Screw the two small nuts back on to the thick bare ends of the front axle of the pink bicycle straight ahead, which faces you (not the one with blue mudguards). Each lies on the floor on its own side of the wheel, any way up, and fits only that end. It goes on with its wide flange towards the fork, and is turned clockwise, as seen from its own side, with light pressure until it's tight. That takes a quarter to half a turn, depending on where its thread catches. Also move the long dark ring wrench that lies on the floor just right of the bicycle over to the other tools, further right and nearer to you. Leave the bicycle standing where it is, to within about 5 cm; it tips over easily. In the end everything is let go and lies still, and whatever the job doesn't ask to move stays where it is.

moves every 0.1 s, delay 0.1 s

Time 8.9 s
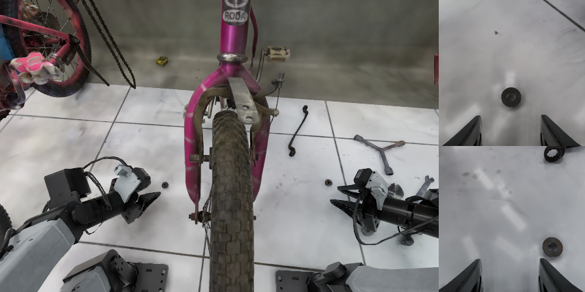C560 R578632287440563549564502577044 L451632291553565554572499431044

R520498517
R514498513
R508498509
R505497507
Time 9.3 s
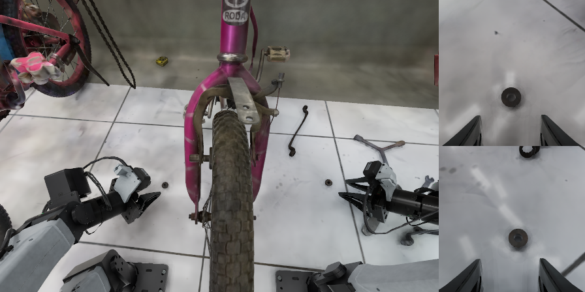C560 R584632291441563549565501576044 L451632291553565554572499431044

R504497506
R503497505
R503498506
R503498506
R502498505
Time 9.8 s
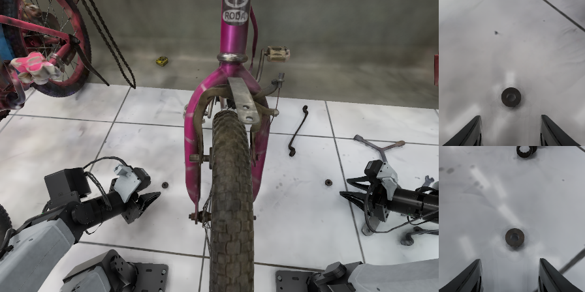C560 R585632291441563550565501576044 L451632291553565554572499431044

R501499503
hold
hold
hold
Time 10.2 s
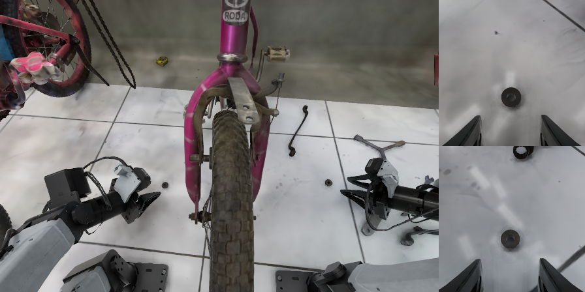C560 R585631292441564550565501576044 L451632291553565554572499431044

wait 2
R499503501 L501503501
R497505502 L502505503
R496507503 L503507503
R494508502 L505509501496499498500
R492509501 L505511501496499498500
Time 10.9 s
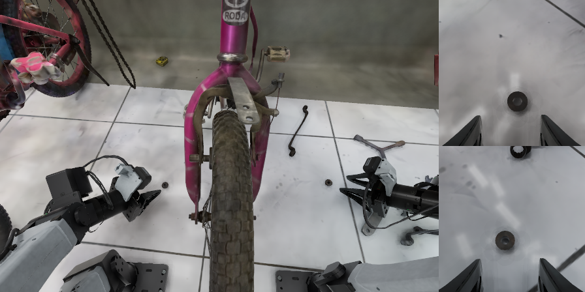C560 R586632294442564550564499576044 L451633293552564556572503431044

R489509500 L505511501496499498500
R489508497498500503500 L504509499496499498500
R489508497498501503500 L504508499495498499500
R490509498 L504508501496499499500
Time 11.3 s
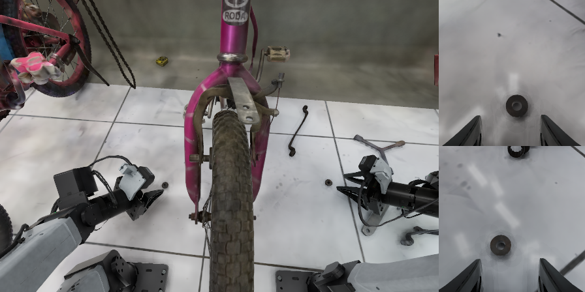C560 R585634296442565550564498577044 L452635294552564556572502431044

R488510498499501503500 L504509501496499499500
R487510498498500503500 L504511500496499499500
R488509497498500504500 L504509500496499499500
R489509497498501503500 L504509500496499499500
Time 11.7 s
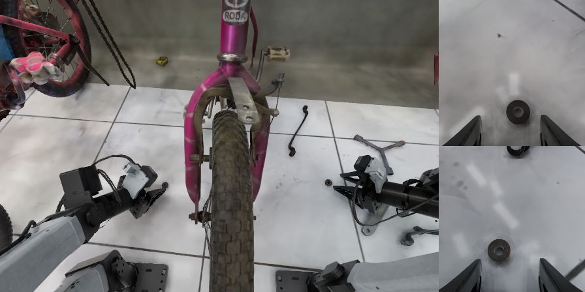C560 R584636297442565550564498577044 L453636295552564556572502431044

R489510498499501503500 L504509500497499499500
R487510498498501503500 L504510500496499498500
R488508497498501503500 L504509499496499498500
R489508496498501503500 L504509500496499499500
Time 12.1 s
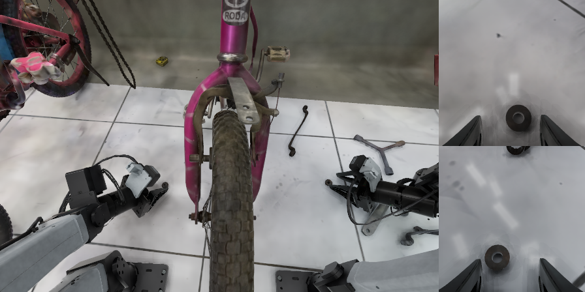C560 R583638298443565550564497577044 L454638296552564556572502431044

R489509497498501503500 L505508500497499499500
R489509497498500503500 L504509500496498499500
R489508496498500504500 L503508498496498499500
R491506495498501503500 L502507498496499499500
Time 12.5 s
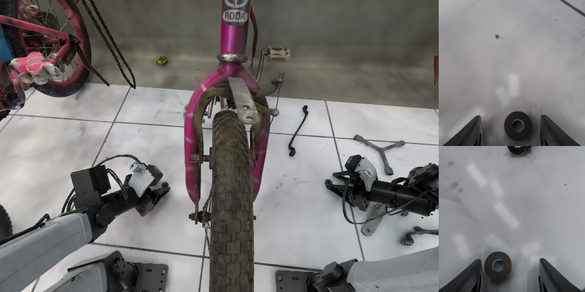C560 R581639299442565550564499577044 L455640297552564556572502431044

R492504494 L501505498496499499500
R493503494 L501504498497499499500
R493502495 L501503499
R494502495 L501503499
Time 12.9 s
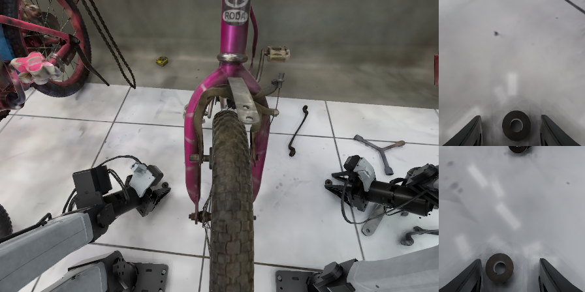C560 R580640299442564550565500576044 L455640297552565556573501431044

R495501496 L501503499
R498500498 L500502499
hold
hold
